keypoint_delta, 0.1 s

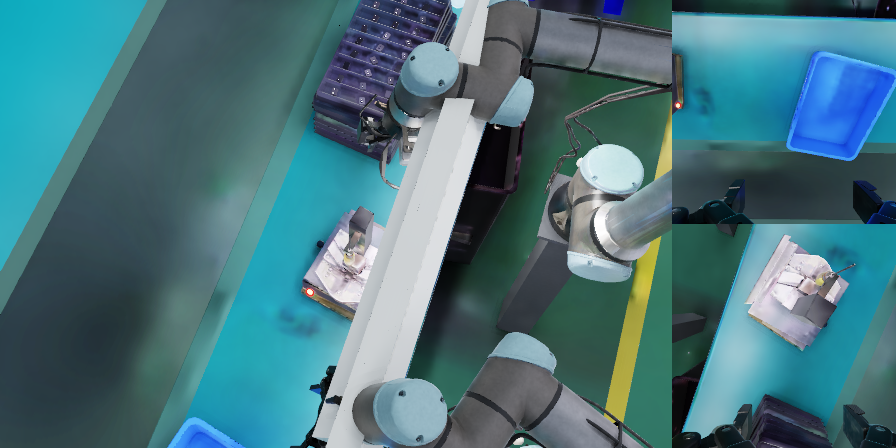R 100 1305 725, -12 98 13, -99 -11 -4, 76. L -44 1240 232, -44 89 13, -30 -1 -95, 88. Camera 1660, 0 92 40, 100 0 0

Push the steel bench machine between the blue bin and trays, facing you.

R455527442511496441534511514
